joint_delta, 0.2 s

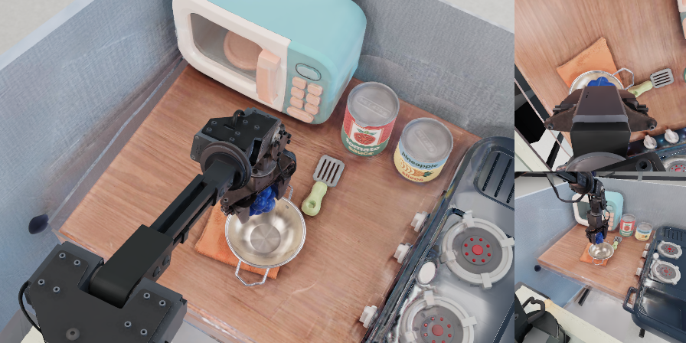R joints 7 14 14 2 63 -65, 326 38 80, 0 0 -100, 94 -34 0, 45. Camera 33 -147 846, 38 24 -89, 54 -84 0

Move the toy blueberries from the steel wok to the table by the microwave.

R529532431501526611475
